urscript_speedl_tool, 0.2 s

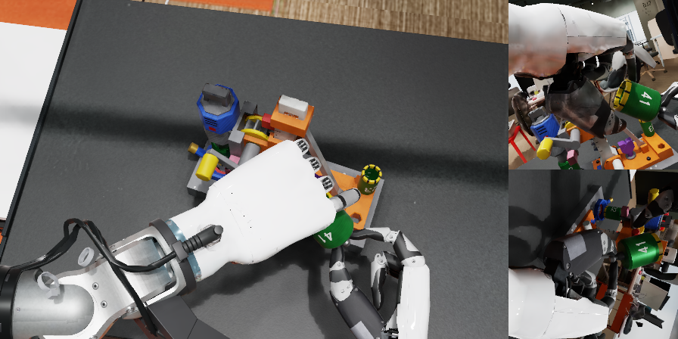R 90 611 195, -67 -2 75, 73 -25 64, 10, tips 10 90 180, 0 116 179, -11 82 116, -28 85 117, -46 87 119. L 61 579 210, 41 85 33, -80 51 -31, 56, tips 6 -65 187, -4 -140 182, -16 -84 118, -33 -83 117, -51 -87 118. Camera 765, 0 91 41, 100 0 0

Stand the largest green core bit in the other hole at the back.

speedl(in_tool([0.000, 0.000, 0.000, 0.02, -0.01, -0.02]), a=5) # right
rq_move(255) # right
set_thumb([0.000, 0.000, 0.000]) # right
set_index([0.000, 0.000, 0.000]) # right
set_middle([0.000, 0.000, 0.000]) # right
set_ring([0.000, 0.000, 0.000]) # right
set_little([0.000, 0.000, 0.000]) # right
speedl(in_tool([0.000, -0.003, -0.001, 0.00, -0.02, -0.01]), a=5) # left
rq_move(231) # left
set_thumb([0.000, -0.035, -0.006]) # left
set_index([-0.001, 0.045, -0.005]) # left
set_middle([0.000, 0.000, 0.000]) # left
set_ring([0.000, 0.000, 0.000]) # left
set_little([0.000, 0.000, 0.000]) # left
